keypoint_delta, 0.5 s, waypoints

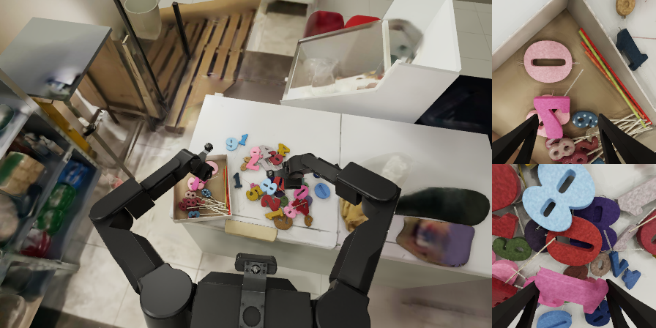R 194 1068 486, -2 99 13, -4 -13 99, 68. L -168 1048 508, 23 96 14, 81 -11 -57, 64. Camera 1140, 1 89 47, 100 -1 0

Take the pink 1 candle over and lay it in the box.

R529486479361462538381444521 L512500519587410473621487434
